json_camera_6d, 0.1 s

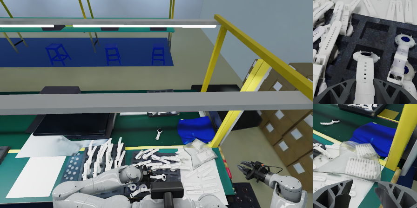R 540 390 897, -42 -10 90, 85 -38 35, 32. L -6 530 1009, 67 40 63, 24 69 -69, 19. Camera 1178, 1 -71 -71
{"right": {"position": [0.540, 0.390, 0.897], "rotation": [-0.310, -0.918, -0.246, 0.855, -0.383, 0.350], "gripper": 0.032}, "left": {"position": [-0.006, 0.530, 1.009], "rotation": [0.708, -0.606, -0.364, 0.237, 0.689, -0.685], "gripper": 0.019}}

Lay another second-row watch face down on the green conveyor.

{"right": {"position": [0.540, 0.390, 0.897], "rotation": [-0.310, -0.918, -0.246, 0.855, -0.383, 0.350], "gripper": 0.032}, "left": {"position": [0.000, 0.511, 1.012], "rotation": [0.729, -0.527, -0.438, 0.151, 0.747, -0.647], "gripper": 0.000}}
